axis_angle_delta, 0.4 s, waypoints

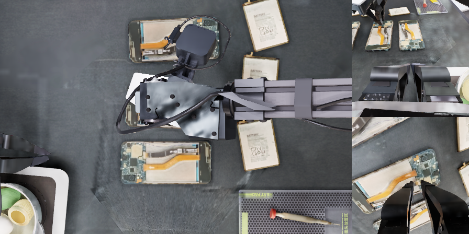R 6 -24 32, 3 -20 -98, -35 -92 18, 10. L -68 204 82, -9 -86 -49, -99 11 -1, 0. Camera -26 -17 865, 2 2 -100, 0 -100 -2

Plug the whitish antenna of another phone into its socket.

right position: -2.7 -0.4 0.7; rotation: -0.17 0.10 0.98 19.6; gripper: 0.9
left position: 0.0 0.0 0.0
